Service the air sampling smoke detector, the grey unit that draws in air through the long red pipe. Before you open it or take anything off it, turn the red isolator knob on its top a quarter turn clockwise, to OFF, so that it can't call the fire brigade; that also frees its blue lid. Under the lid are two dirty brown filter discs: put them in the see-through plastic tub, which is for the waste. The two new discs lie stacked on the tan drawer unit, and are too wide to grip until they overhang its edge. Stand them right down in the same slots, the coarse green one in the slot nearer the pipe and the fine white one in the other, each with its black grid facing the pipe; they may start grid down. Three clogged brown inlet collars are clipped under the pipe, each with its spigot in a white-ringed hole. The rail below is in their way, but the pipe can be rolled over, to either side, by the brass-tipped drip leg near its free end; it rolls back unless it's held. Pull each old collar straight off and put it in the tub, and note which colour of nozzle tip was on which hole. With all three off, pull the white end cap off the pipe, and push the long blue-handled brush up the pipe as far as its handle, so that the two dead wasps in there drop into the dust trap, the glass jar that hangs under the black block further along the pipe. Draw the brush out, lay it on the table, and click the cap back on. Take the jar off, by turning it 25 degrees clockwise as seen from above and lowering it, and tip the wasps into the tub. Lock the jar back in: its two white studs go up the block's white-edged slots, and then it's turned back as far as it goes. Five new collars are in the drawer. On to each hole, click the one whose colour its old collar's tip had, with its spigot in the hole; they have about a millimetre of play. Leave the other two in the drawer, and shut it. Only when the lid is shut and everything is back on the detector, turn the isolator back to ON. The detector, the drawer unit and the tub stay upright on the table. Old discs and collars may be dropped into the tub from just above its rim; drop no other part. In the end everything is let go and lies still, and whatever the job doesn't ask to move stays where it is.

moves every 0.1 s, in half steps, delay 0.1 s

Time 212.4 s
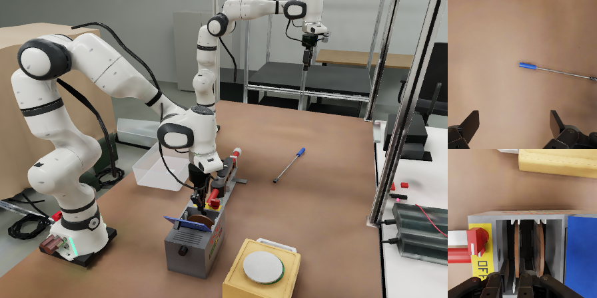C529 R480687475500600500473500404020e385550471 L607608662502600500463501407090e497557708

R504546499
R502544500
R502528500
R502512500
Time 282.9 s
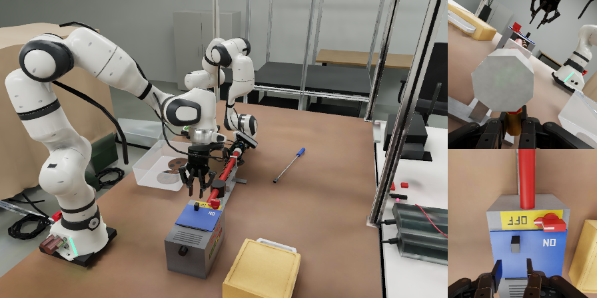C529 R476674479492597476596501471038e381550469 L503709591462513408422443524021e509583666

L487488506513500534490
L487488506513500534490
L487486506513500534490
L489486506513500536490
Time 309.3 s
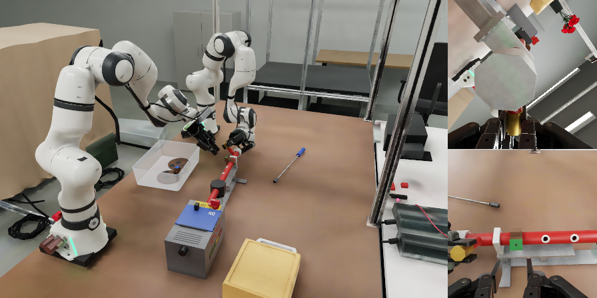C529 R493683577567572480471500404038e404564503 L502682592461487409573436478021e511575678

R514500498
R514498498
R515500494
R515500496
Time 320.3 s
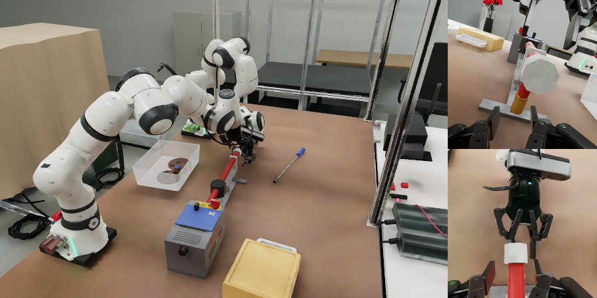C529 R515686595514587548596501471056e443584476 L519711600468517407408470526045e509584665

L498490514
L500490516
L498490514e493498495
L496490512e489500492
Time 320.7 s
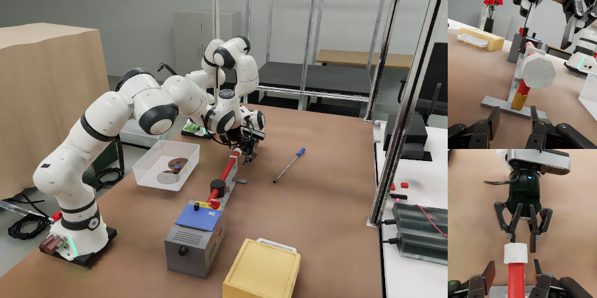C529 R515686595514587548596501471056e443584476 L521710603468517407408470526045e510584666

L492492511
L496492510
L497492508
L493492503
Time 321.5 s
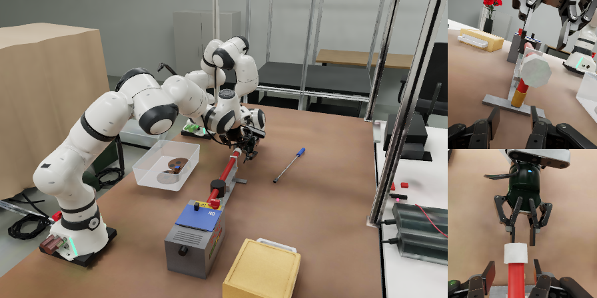C529 R515686595514587548596501471056e443584476 L521709606467517407409470527045e509584665

L496498497
L496498497
hold
hold
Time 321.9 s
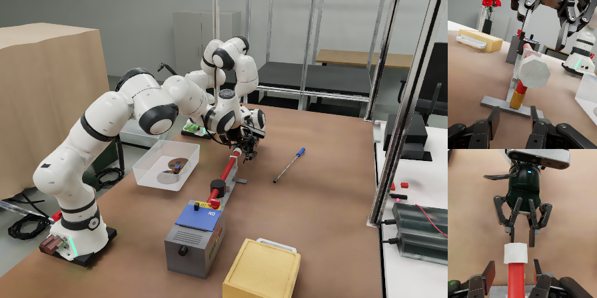C529 R515686595514587548596501471056e443584476 L520709605467516407409469527045e509584665

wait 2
R502518510
R507536519
R509542524
R511532520
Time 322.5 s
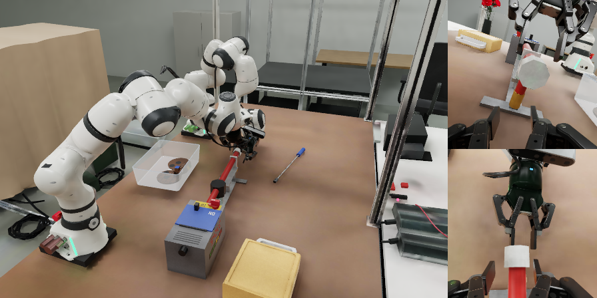C529 R516691597513587548596501472056e445587478 L520709605466516407409469528045e508585665

R510524514
R508526513 Le486504488
R505518509 Le484504485
R505506505
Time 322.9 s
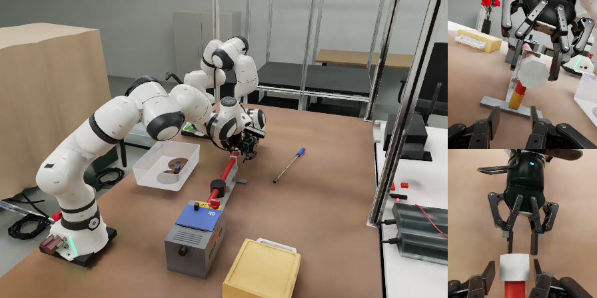C529 R517697601513587548596501472056e447591481 L520709606466516407409469528045e508585664

R504496499500502498460
R500498498500500498460 L504500503
R500500498500500498460
R500500498500500500460 Le482504485
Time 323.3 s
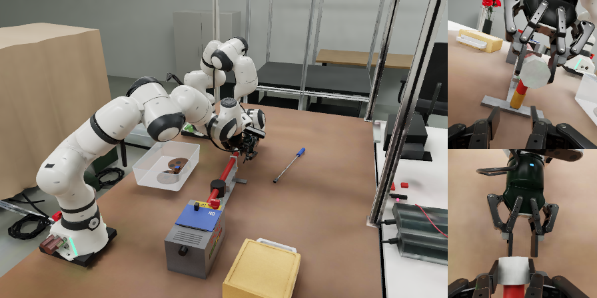C529 R517697601514586549596501472038e447592482 L520709606467516407409469528045e506585663

R505500509500502500462 L524498512507504493500e479494493
R507500519498500500462 L551500524516506488500
R510500530498500500462 L566496528518508487500
R513500534 L562496530516508488500
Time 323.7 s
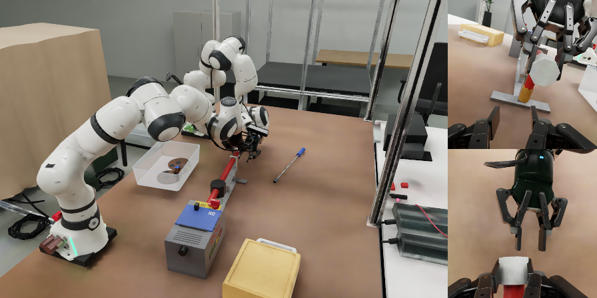C529 R518697603514587547596501471038e448594484 L529709609465526410408474528045e504584663

R522500538506500501490 L556502529516510488500
R533500535506500503490 L557502527518510487500
R549500512513500506490 L559498527518508487500
R556498488517500511490 L557498527516508488500
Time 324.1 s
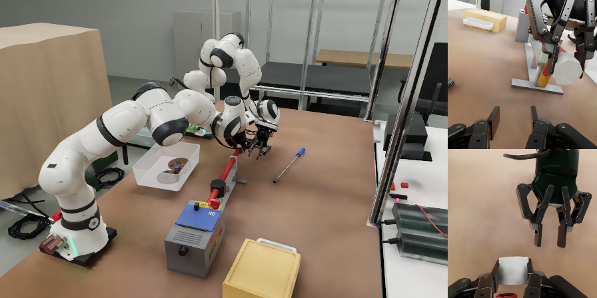C529 R524697610513585551595504470038e450600485 L542709615463541416407480531045e504581665

R552496462518500513490 L558500529516508488500
R541496456518498515490 L560500530518510487500
R519496456516498515490 L559500527518510487500
R514498448514500516490 L559500527518508489500
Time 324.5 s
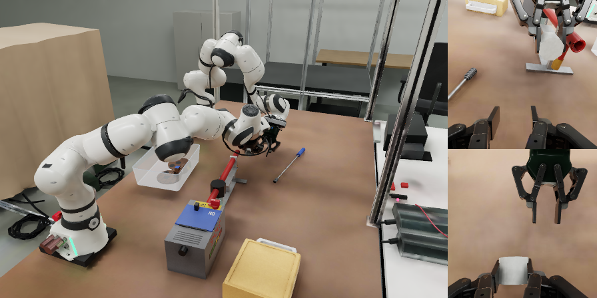C529 R534697600505579561594517471038e455608476 L554709621463554424407485535045e504581665

R511498441512500516490 L560502530518508489500
R509496443512498516490 L560500530518508487500
R509498443512498516490 L561500528518508487500
R509498443512500516490 L559502527516510486500
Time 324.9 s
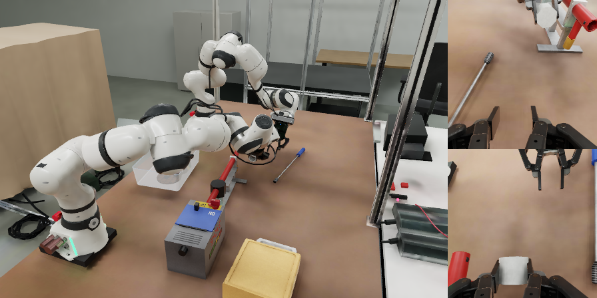C529 R536697587496574567591530472038e457611465 L567709627465567434408490538045e505582664

R507496469507500509490 L558502529516510488500
R501496496 L560500530518508489500
R496496516 L560498530518508487500
R501500506 L561498528518508487500
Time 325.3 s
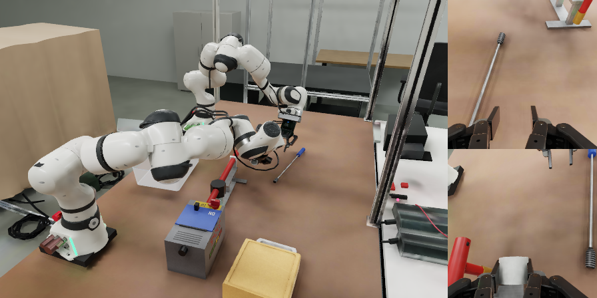C529 R537696583493572569590535473038e457613460 L580709633469577445410494543045e506585662

R505502495 L561500528518508489500
L561502528516508488500
R495498505 L562500530516508486500
L560500531518508487500
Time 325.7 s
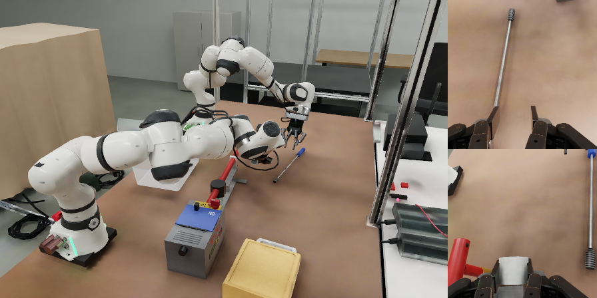C529 R537696583493572569590534473038e457613460 L593709640474586456412498548045e508589660

L534498515511506494500
L530500513509504495500
L535500520509504493500
L540498518511506492500
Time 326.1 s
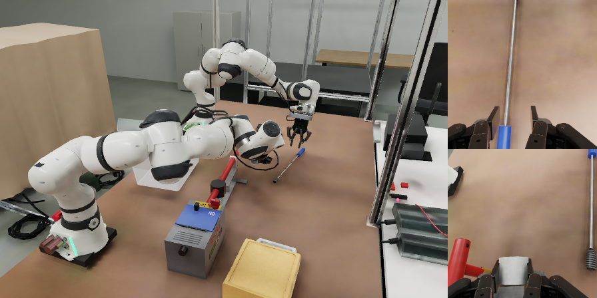C529 R537696583493572569590535473038e457613461 L601709643478591464414499551045e510592659

L521500509507504495500
L517502507507502497500
L519500511507502497500
L521500509507502495500
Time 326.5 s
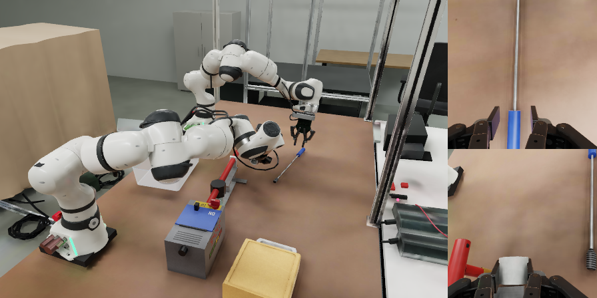C529 R537696583493572569590535473038e457613461 L605709645480593468415500552045e511594659

L515500508505502497500
L513500508505502497500
L515498506505502497500
L515498506505502497500
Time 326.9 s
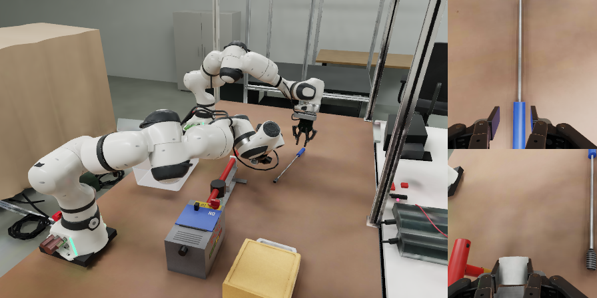C529 R537696583493572569590535473038e457613460 L609709647483594471416501554045e512596658

L513500506
L507500505
hold
hold
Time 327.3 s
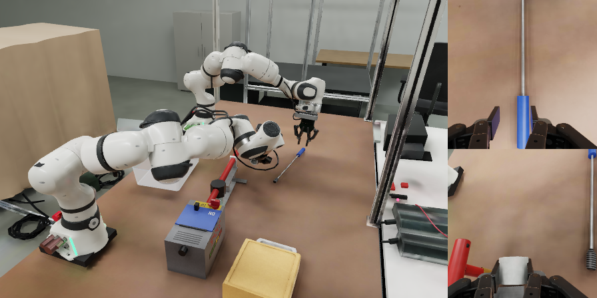C529 R537696583493572569590534473038e457613460 L610709648483595472416501554045e513597658

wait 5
L497526508
L494550515
L494562513
L499550506
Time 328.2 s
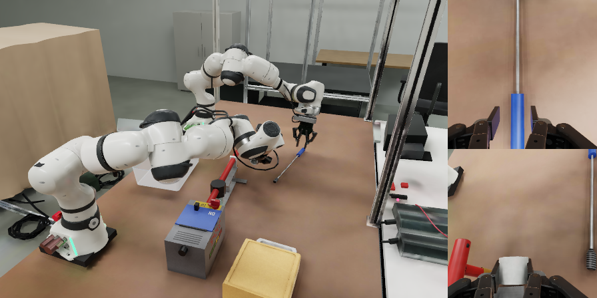C529 R537696583493572569590534473038e457613460 L609715650483595474416500554045e514599657

L502538498
L502540498
L504528499
L505510497
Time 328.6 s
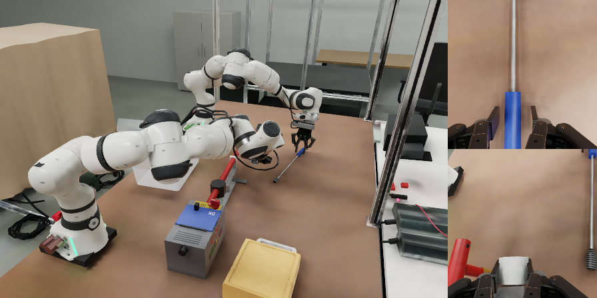C529 R537696583493572569590534473038e457613460 L608724651483595474416500554045e515603656

L505496497500498498460
L500498498500498500460
L498500500500500500460
L498500500500500500469
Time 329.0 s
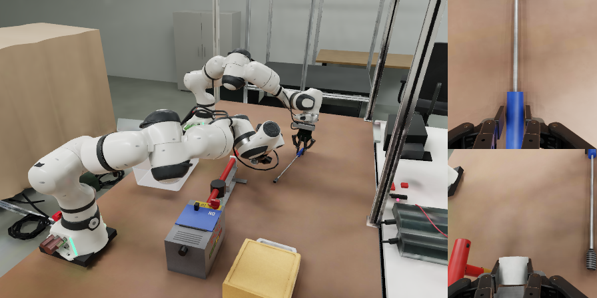C529 R537696583493572569590534473038e457613460 L609724650483595473416500554022e516604656

L500500500500500500479
L500500500500500500479
L500470500500500500479
L500440500
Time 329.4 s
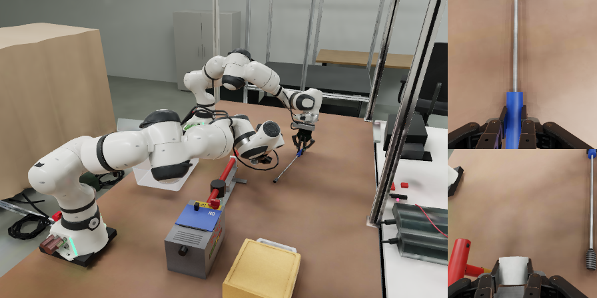C529 R537696583493572569590534473038e457613460 L609723650483595474416500554022e515602657

L498418500
L496424499
L498464500
L498490500
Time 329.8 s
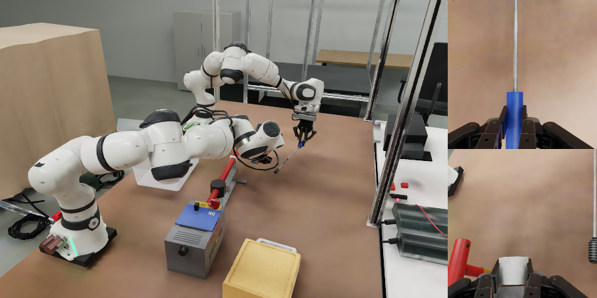C529 R537696583493572569590534473038e457613460 L609709650483595473416500554022e512597658

L498504502
hold
L503498496
L503498496
